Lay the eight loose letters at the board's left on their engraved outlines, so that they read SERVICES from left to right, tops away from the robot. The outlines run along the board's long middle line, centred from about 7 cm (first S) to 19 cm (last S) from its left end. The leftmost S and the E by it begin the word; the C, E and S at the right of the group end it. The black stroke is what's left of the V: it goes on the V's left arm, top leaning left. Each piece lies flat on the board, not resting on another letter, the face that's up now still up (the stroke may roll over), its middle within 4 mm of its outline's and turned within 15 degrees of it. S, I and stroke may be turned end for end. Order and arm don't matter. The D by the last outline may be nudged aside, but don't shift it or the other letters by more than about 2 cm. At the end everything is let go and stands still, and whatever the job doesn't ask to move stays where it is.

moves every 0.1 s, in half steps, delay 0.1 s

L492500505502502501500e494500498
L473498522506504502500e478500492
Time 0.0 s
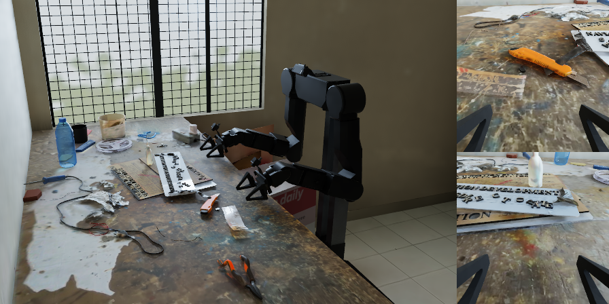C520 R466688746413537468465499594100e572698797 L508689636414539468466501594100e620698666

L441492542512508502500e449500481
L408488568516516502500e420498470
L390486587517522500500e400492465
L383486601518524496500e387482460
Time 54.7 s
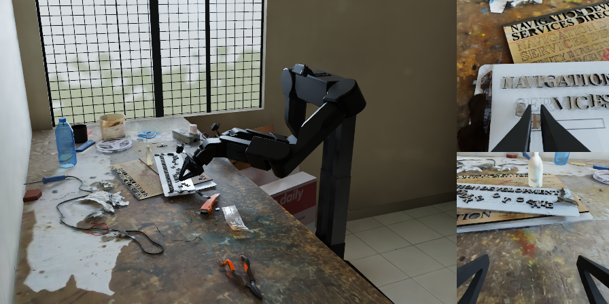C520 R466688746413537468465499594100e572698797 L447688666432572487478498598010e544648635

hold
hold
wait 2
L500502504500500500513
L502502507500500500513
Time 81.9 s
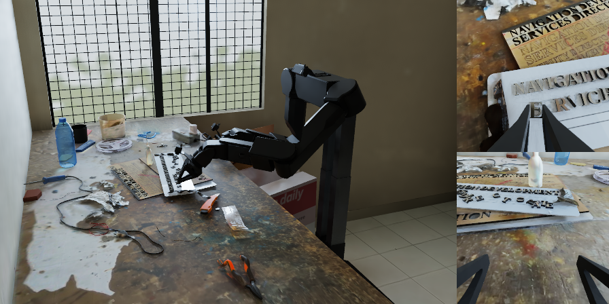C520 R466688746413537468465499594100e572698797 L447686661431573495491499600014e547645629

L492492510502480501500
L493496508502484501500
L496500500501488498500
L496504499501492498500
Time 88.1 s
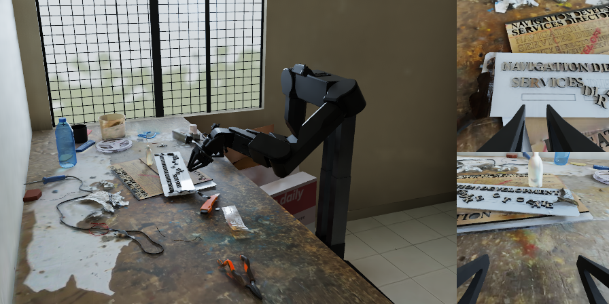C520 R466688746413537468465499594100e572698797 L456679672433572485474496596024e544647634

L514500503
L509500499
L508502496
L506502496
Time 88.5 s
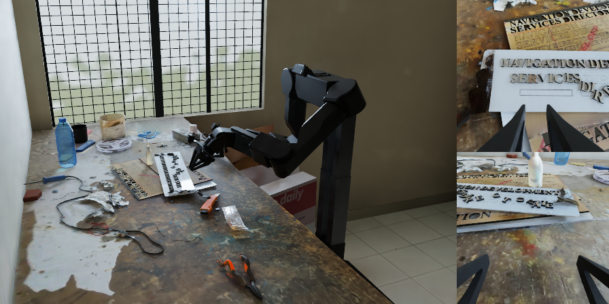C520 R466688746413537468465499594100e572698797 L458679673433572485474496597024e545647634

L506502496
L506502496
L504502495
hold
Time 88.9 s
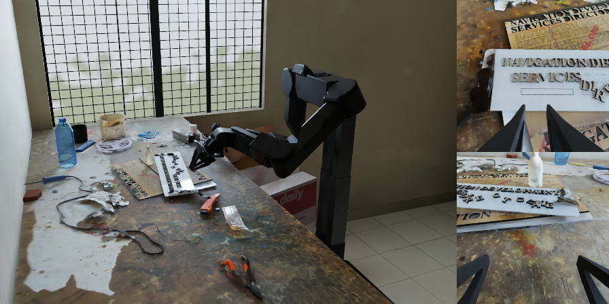C520 R466688746413537468465499594100e572698797 L458679672433572485475497597024e545647633

hold
hold
hold
hold
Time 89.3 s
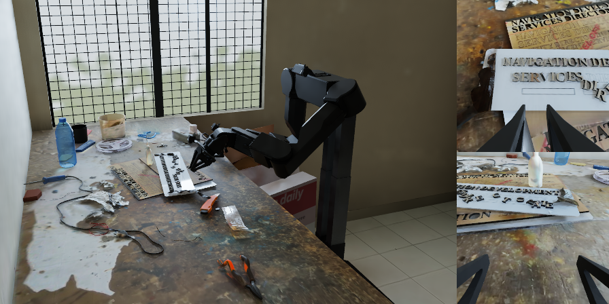C520 R466688746413537468465499594100e572698797 L458679672433572484475497597024e545647633

hold
hold
hold
hold
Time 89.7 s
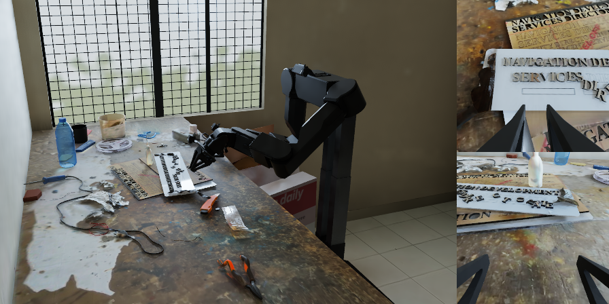C520 R466688746413537468465499594100e572698797 L458679672433572484475497597024e545647633

hold
hold
hold
hold
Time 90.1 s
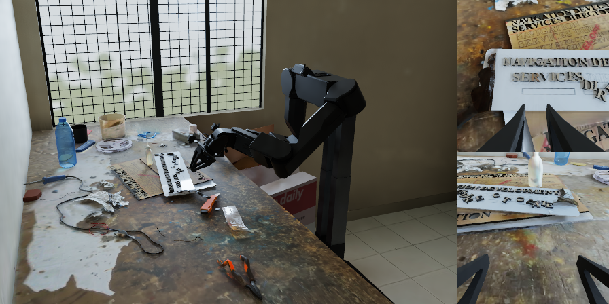C520 R466688746413537468465499594100e572698797 L458679672433572484475497597024e545647633

done
